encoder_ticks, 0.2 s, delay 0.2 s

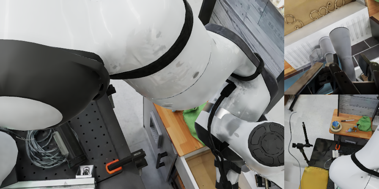R joints -19 45 0 -106 42 166 -36, 652 -234 172, 36 5 -93, 34 92 18, 41. Camera 297 -308 923, 16 43 -89, 94 -34 0
1835,2556,2049,844,2527,3940,1637,41

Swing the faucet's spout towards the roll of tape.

1881,2570,2036,879,2568,3920,1826,42
